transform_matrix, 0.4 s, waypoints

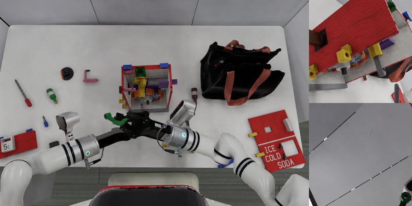R 251 77 314, 22 89 41, -43 46 -78, 10. L 251 46 177, 39 -79 -47, -23 -58 78, 11. Camera 147 -11 866, 25 0 -97, -1 -100 0
right matrix: 0.876 -0.428 0.221 0.251 0.003 0.463 0.886 0.077 -0.482 -0.776 0.407 0.314; gripper: 0.010
left matrix: 0.891 -0.234 0.389 0.251 0.195 -0.575 -0.794 0.046 0.410 0.784 -0.467 0.177; gripper: 0.011

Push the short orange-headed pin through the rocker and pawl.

right matrix: 0.578 -0.733 0.360 0.276 0.145 0.526 0.838 0.066 -0.803 -0.432 0.410 0.304; gripper: 0.000
left matrix: 0.891 -0.236 0.389 0.251 0.194 -0.576 -0.794 0.046 0.411 0.783 -0.467 0.177; gripper: 0.000
